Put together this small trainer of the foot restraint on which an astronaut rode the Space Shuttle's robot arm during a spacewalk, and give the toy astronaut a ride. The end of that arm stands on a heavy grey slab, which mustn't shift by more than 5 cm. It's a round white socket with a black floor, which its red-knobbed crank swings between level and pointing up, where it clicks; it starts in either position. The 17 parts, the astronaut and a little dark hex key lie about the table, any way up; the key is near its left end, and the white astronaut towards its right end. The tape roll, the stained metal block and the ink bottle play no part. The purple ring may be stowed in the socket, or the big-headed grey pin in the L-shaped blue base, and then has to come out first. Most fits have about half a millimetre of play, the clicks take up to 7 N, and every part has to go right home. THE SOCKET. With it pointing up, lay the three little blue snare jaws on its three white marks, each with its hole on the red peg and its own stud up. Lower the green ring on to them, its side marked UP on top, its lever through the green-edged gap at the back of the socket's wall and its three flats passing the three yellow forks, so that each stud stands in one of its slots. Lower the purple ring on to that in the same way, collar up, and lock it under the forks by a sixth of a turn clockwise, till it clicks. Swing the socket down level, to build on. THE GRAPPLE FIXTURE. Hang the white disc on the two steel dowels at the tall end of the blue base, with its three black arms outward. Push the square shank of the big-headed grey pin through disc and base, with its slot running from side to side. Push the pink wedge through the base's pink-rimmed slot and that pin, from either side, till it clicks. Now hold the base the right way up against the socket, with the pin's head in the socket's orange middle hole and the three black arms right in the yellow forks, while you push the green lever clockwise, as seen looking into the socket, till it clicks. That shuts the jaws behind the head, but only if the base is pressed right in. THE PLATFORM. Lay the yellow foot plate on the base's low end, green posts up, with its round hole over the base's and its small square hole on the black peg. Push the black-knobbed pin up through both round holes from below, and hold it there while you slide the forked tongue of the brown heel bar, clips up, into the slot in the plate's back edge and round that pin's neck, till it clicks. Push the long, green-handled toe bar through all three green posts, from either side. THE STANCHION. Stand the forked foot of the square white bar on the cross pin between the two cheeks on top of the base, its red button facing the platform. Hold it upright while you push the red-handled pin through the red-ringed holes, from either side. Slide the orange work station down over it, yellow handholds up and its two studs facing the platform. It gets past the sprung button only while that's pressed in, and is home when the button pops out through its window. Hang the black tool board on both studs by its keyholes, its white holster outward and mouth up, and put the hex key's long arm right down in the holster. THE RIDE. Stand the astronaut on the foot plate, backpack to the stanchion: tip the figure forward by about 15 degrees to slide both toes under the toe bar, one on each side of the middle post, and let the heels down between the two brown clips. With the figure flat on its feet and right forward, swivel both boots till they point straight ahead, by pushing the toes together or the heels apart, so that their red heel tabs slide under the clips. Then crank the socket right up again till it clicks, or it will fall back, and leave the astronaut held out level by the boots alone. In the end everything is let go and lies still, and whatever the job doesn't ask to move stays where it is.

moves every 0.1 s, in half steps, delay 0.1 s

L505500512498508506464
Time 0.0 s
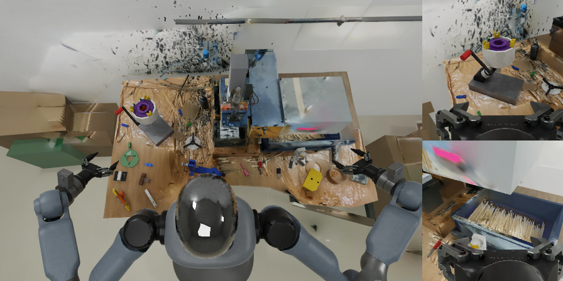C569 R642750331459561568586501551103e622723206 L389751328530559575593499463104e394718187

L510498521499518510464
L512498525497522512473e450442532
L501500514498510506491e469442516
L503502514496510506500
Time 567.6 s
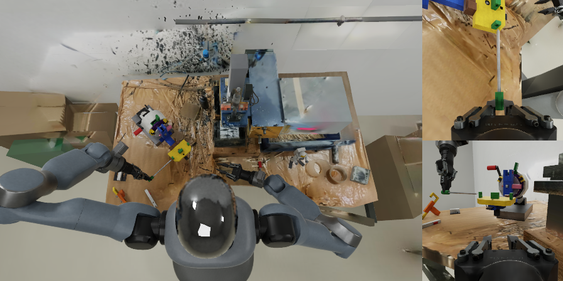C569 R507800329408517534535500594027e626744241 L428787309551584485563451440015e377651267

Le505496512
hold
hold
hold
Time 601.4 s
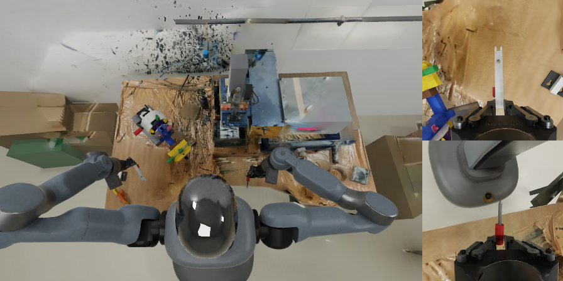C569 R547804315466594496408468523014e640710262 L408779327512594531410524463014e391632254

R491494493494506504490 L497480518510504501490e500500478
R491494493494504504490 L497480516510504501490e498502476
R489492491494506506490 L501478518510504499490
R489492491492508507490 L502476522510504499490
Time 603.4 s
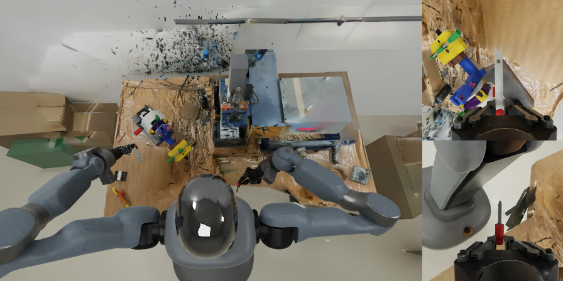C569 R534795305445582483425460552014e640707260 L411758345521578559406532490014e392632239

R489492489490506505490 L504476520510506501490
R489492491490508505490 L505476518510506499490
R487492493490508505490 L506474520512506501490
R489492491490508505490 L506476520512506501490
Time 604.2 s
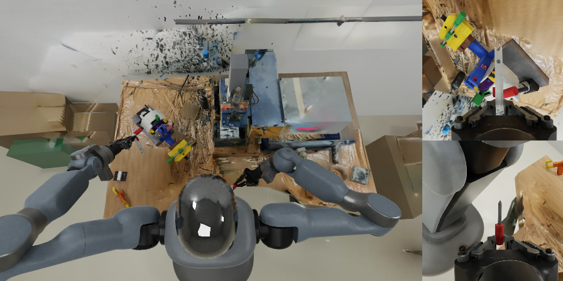C569 R529791302437575480434462565014e640707260 L414750352527569567405532505014e391635236

R489492491490508505490 L507476517512508501490
R487490491488510505490 L510474519512508501490
R487490491488510505490 L508476519512508499490
R487490493488508505490 L512474519514510499490
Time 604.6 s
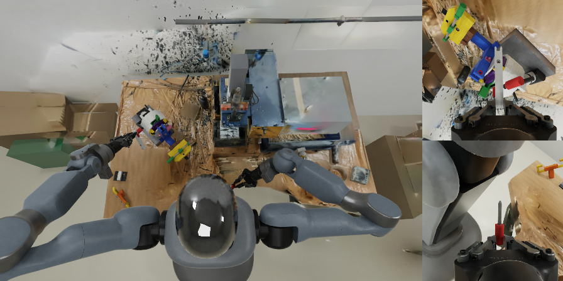C569 R526789300433571478440465572014e640707260 L417745355531563571406531513014e389636235

R487490493488510505490 L510476519514508501490
R485490493488510505490 L511476517514508501490
R487490491486510505490 L513476517512510501490
R485488491487510507490 L511476517512510501490
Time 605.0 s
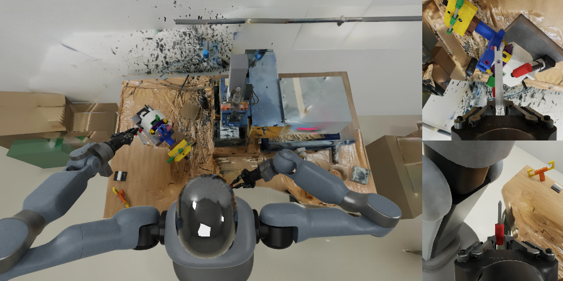C569 R523787299429567477446468578014e640706259 L419742358535558574407530521014e388638235

R490492495490508505490 L509478517512508501490
R490492497490508503490 L511480515512510501490
R486488497486512505490 L515480515514512503490
R483488493484512505490 L515478517514512503490
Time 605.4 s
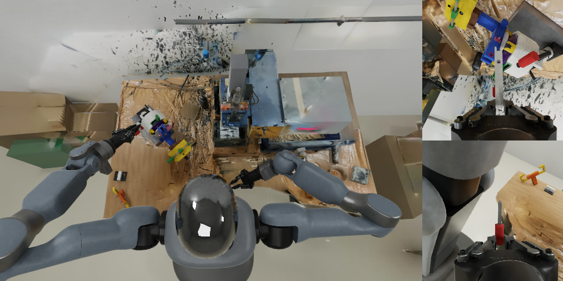C569 R520784298425562477452473584014e640706259 L422738361540552576408527530014e385640235

R485490493486510505490 L517478517514512501490
R484488495484512505490 L517480517516514501490
R484486495482512505490 L521484514516514503490
R482486495482512505490 L521486514514514503490e487512517
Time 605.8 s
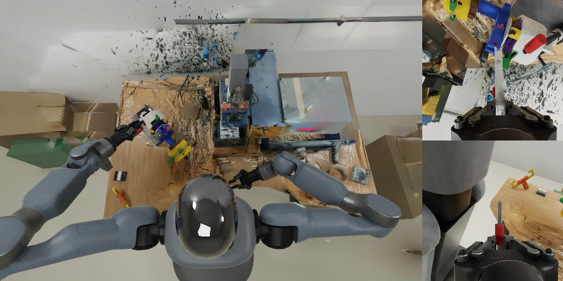C569 R516781297420555477462482591014e640707259 L427734364547543577412521543014e382644236

R486490497488510505490 L517488511510512501490e491506515
R486490495486510505490 L515492511512512503490
R484486495482512505490 L521492510516514505490
R482486497480514506490 L525494510516516503490
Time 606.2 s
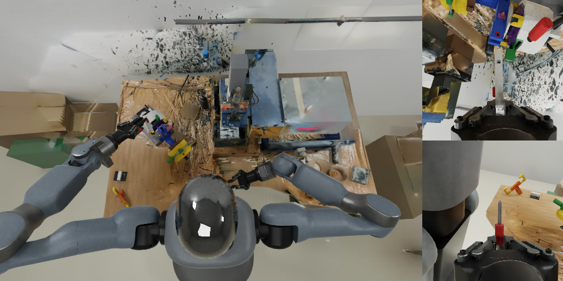C569 R513778297416550479471491595014e640707259 L431732366554537576416514553014e379647239

R488490497488508503490 L515496509508510501490
R488492497486508503490 L513500509508510503490
R484486499482512505490 L521502510514516505490
R482486499480514506490 L525506510516518503490
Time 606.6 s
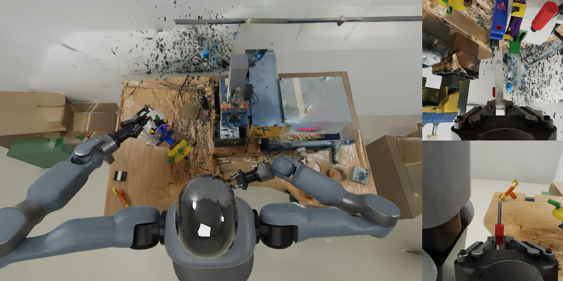C569 R510776298413545480478501598014e640707259 L436732368561532573422508562014e375652242

R490492499488508503490 L511504507508510501490
R492496499490504503490 L504512506504506502490
R490494501488506503490 L506520506506506504490
R490494501488508501490 L508528505506506502490
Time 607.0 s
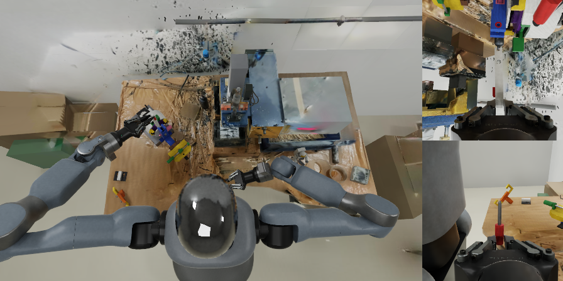C569 R508774298411541481483508598014e640708259 L438734369565529570426503567014e372657245

R490494501488508501490 L506526506506506502490
R490492499488506503490 L506526506506506502490e479548508
R494496498492504503490 L502518506504504502490e484540501
R488494503482510503490 L498504506
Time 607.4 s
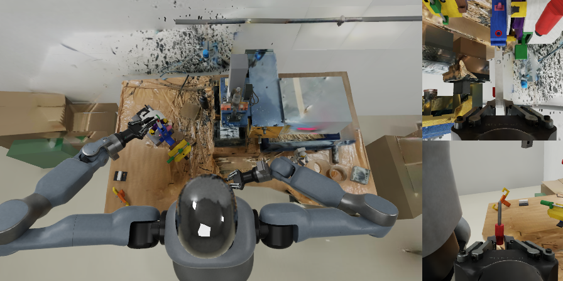C569 R506773298409539483488515598014e640709259 L441739369568527568429500571014e368664248

R481488508472516504490 L496498504
R486492503482512503490 L498496502
R486492503480512504490 L498496502
R480488506470516504490 L498498502
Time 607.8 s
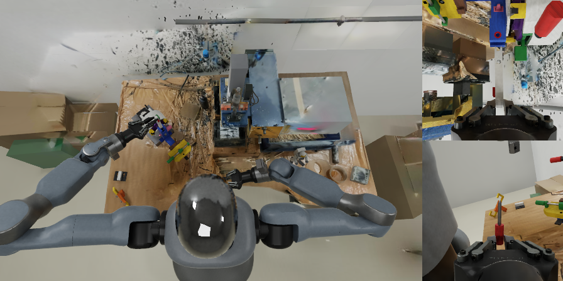C569 R503771300407534486496529596014e640710260 L441740370568527568429500571014e368667248

R477488508468516504490 Le495512492
R477488508466516505490 Le495512492
R479488510466516505490
R479490510466514505490
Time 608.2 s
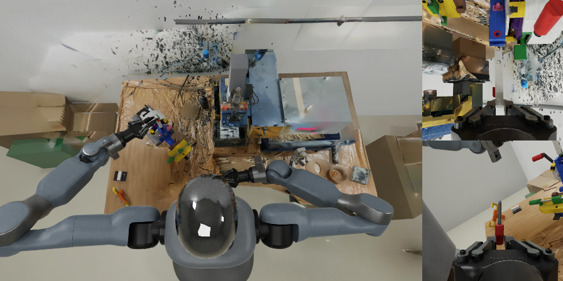C569 R498768303404528491508554584014e639713261 L440739370568527568429499571014e367668247

R479492512466514505490
R479494514466514505490
R481496514466514505490
R481496514466512505490
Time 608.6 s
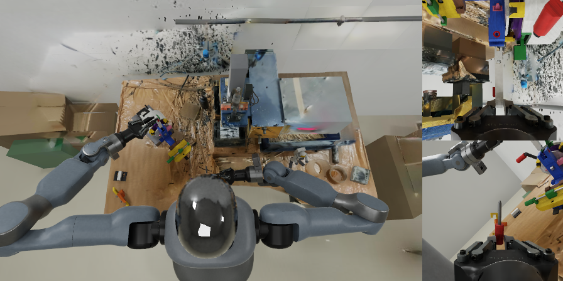C569 R494766306403522495513573567014e638717262 L440739370568527568429499571014e367668247

R481498515464512503490
R481498517464512503490
R481498517466510505490
R481498517466510505490 Le498510494
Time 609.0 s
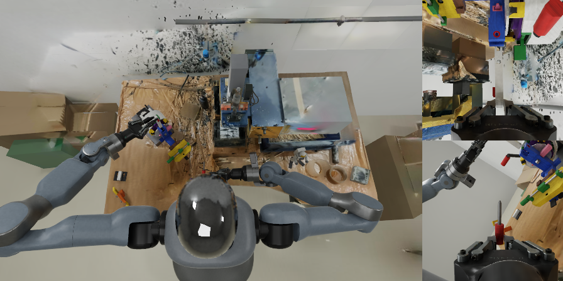C569 R490765309402519498516588544014e637722264 L440739370568527568429499571014e367668247

R482498521464510505490 Le497510492
R482498521464508505490
R482500523466508505490
R484500523466508505490
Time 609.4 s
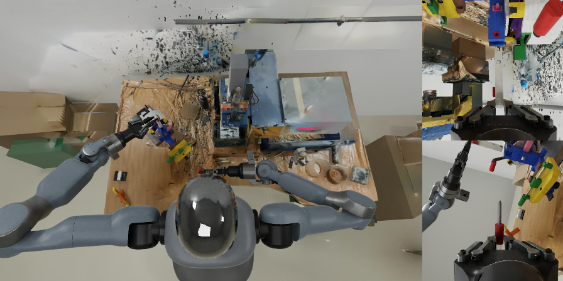C569 R486765313401515500515597518014e635728266 L440739370568527568429499571014e367669246

R489502513480504504490
R489502515480504504490
R485502519470506504490e492510521
R489500517480504504490e496502520
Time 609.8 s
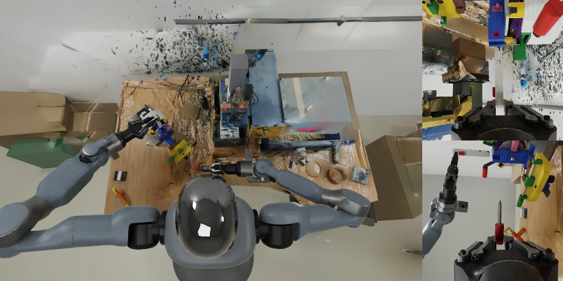C569 R483765316401512502512599501014e633731268 L440739370568527568429499571014e367669246

R487504515496504500490
R479504516502506500490
R475504514
R477504514502504500490
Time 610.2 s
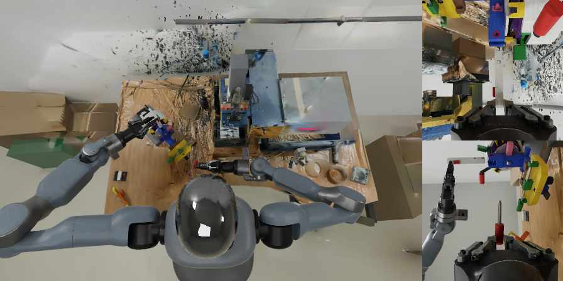C569 R480765319401512504512599496014e631734271 L440739370568527568429499571014e367669246

R477504520502506500490
R475504516502506502490
R477504516
R483504511500504500490e491510515
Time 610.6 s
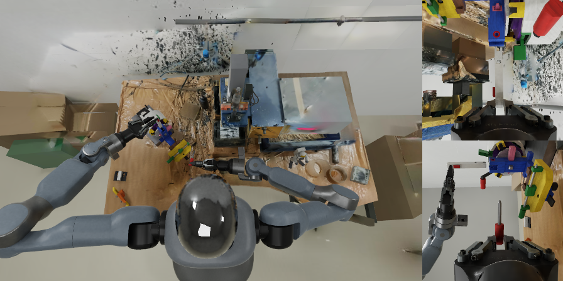C569 R475766322401511508511599498014e628738273 L440739370568527568429499571014e367669246

R485504511e491506515
R483502507502502500490
R483502509502504500490
R487502509
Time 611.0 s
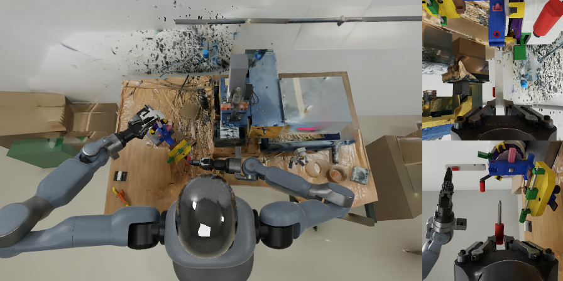C569 R471767325401511511511599498014e626741276 L440739370568527568429499571014e367669246

R488502507500502500490
R489502509
R489502509500504500490
R491500509
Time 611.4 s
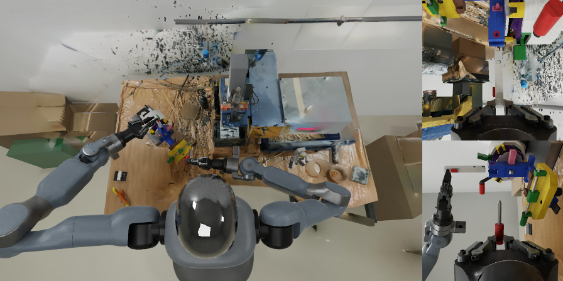C569 R469767327402511513511599498014e624743277 L440739370568527568429499571014e367669246

R490502503
R492502503500502502490
R492502507
R492502505
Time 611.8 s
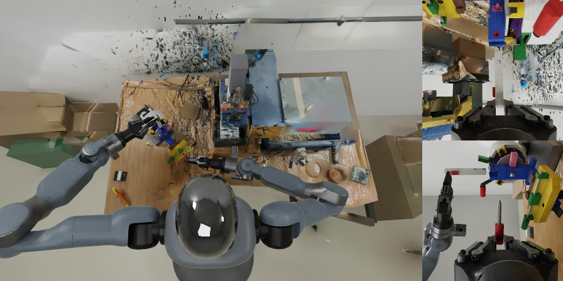C569 R467767327402511514511599498014e623745278 L440739370568527568429499571014e367669246

R492502505502502500490
R492502507 Le498508494
R492502505 Le498508494
R492502505500502500490
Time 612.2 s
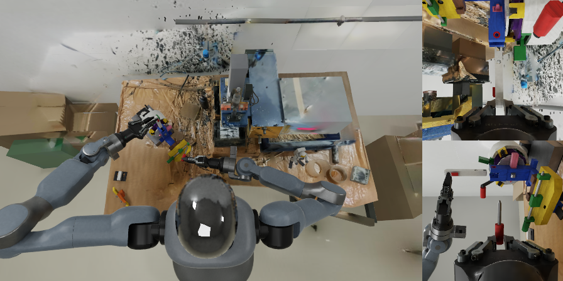C569 R465768328402510515510599499014e621746279 L440739370568527568429499571014e366670246

R492502507
R492502505
R494502502
hold
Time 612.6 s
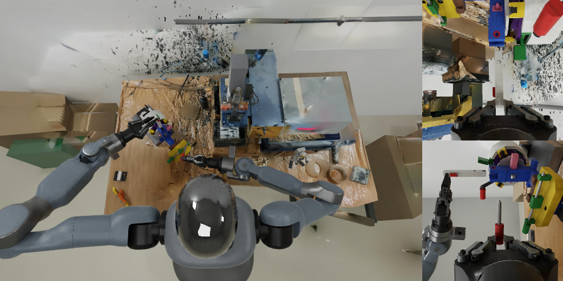C569 R464768329402510516510599499014e620748279 L440739370568527568429499571014e366670245

hold
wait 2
R490500507500504500490
R479502512500508500490
R473502510500506500490
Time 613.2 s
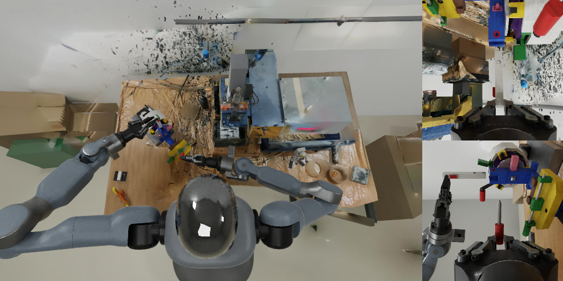C569 R462768331402511519511599499014e618749280 L440739370568527568429499571014e366670245

R475504510500506500490
R475504514500506500490
R475504512500506500490
R475504512500506500490
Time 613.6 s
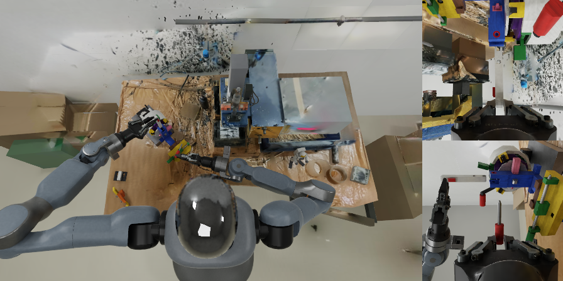C569 R457768334403510523511599499014e614754282 L440739370568527568429499571014e366670245

R483504507
R483504507500504500490
R479506512500506500490
R473504510500506500490
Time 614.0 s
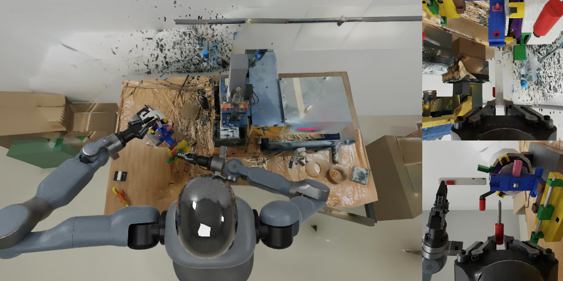C569 R453768336404510526511599499014e610757283 L440739370568527568429499571014e366670245

R473504512
R473502512498504500490
R475502514500506500490e470526496
R477502510500506500490e469526494
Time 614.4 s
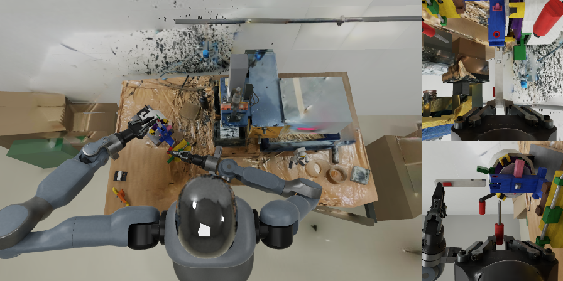C569 R448769338405511530511599499014e605761285 L440739370568527568429499571014e366670245

R483504509
R485502509498504500490
R485502511500506500490
R483500507
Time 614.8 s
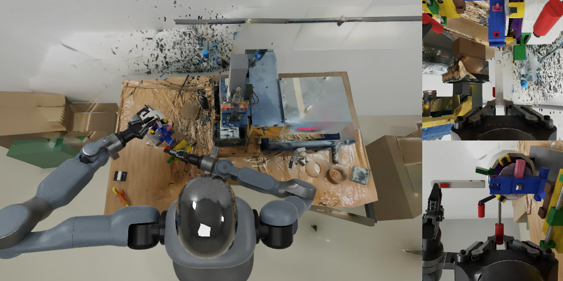C569 R444769340406511533511599498014e600764285 L440739370568527568429499571014e366670245

R484504503498502500490
R486504505
R486502505498504500490
R488502507
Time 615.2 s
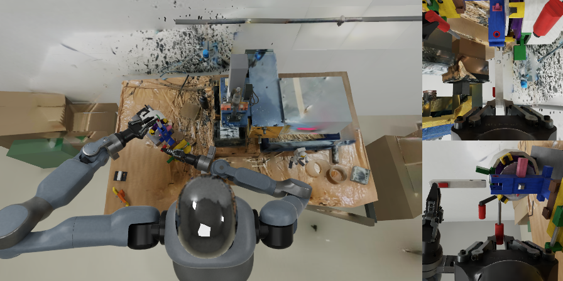C569 R441769341407511535510599497014e597766285 L440739370568527568429499571014e366670245

R488500503
R492502503500502500490
R492502505
R492502503
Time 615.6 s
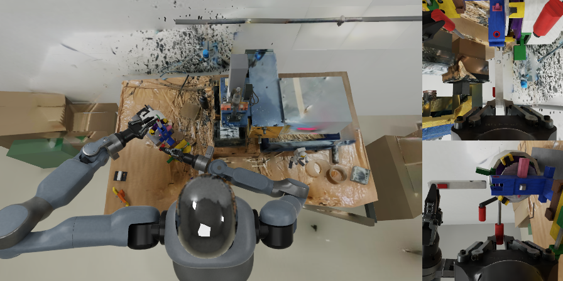C569 R438769342407510536510599497014e594767286 L440739370568527568429499571014e366670245

R492504503500502500490
R490502505e485510493
R490502503498502500490
R492502505
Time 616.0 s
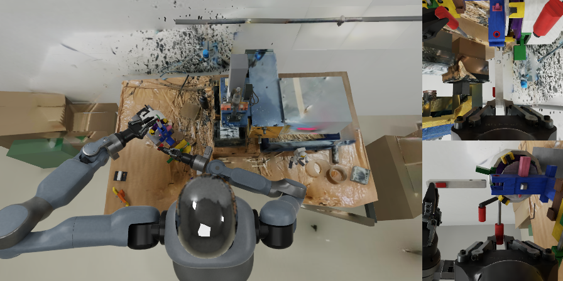C569 R437769343408510537510599497014e592769286 L440739370568527568429499571014e366670245

R492500505500504500490
R492502505
R492502501
R496504500
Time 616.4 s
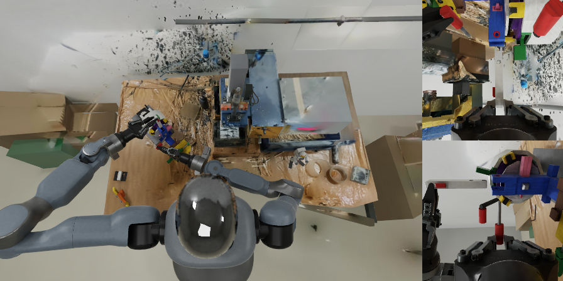C569 R435769344408510539510599497014e589770286 L440739370568527568429499571014e366670245

hold
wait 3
R488500505498504500490
R477500508498506500490
R470500506498504500490
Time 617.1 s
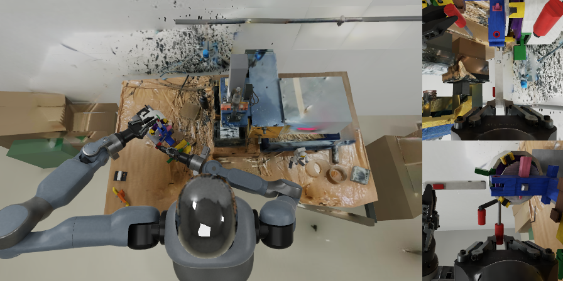C569 R433769345409511541510599496014e587771286 L440739370568527568429499571014e366670245

R475502508498504500490
R479500510498506500490
R481500508
R480500506498504500490
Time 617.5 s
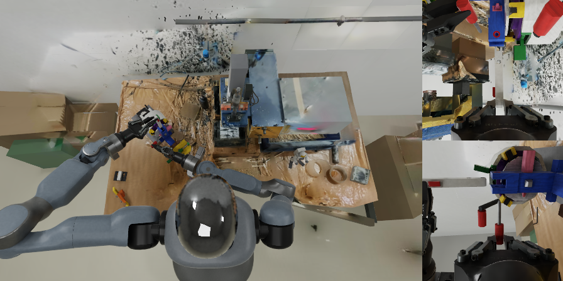C569 R428769346411511544510599494014e581773287 L440739370568527568429499571014e366670245

R483502507
R484500503
R490502505500502500490
R493498509500504500490
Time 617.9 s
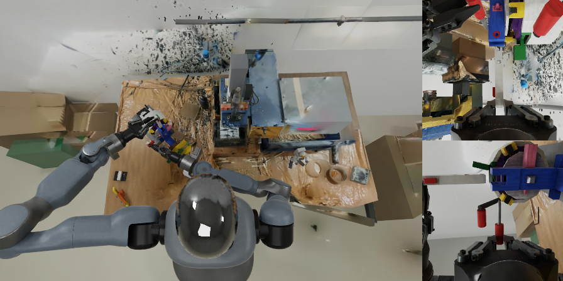C569 R425769347412511545509599493014e577774288 L440739370568527568429499571014e366670245

R493498511
R495500510498502500490
R497500510
R497498510498502500490
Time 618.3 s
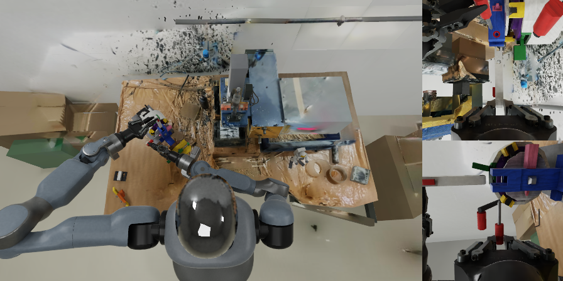C569 R423769349412512547509599492014e575774288 L440739370568527568429499571014e366670245

R497498512e497494516
R497496512500504500490e497492518
R497498510
R494500506
